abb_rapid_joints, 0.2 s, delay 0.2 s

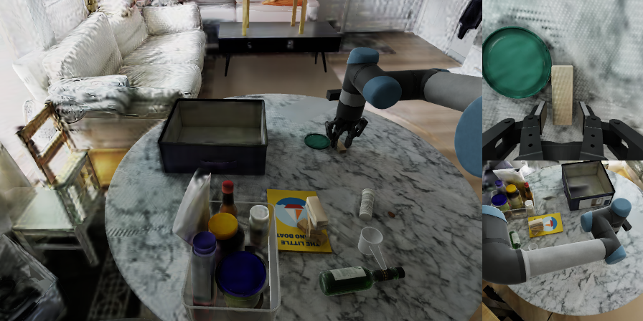R joints -212 -29 46 -107 -90 -4, 788 -340 27, 1 0 -100, -47 -88 0, 38. Camera 359 434 613, 60 -49 -63, -63 -78 0
MoveAbsJ [-212.3,-29.1,46.1,-107.1,-89.9,-4.3], vmax, fine, tool0;
g_MoveTo 38.3;

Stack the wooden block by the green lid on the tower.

MoveAbsJ [-212.3,-29.0,46.2,-107.3,-89.9,-4.3], vmax, fine, tool0;
g_MoveTo 0.2;
